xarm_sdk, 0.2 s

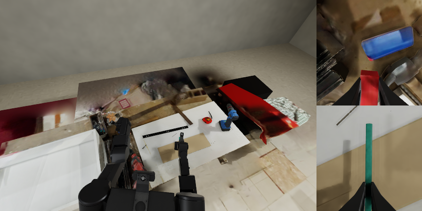R 467 -220 72, 42 1 -91, -2 -100 -2, 8. L 580 295 62, 9 13 -99, 96 -28 5, 22. Camera -57 -63 1210, 64 4 -77, 7 -100 1
right.set_servo_cartesian([467.3, -219.8, 71.8, -178.7, -25.1, -1.8])
right.set_gripper_position(66)
left.set_servo_cartesian([579.8, 295.2, 61.8, 177.3, -8.6, 74.0])
left.set_gripper_position(191)

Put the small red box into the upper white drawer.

right.set_servo_cartesian([476.5, -224.4, 85.4, -179.1, -27.1, -2.0])
right.set_gripper_position(0)
left.set_servo_cartesian([580.3, 295.8, 63.0, 177.1, -8.6, 73.8])
left.set_gripper_position(0)
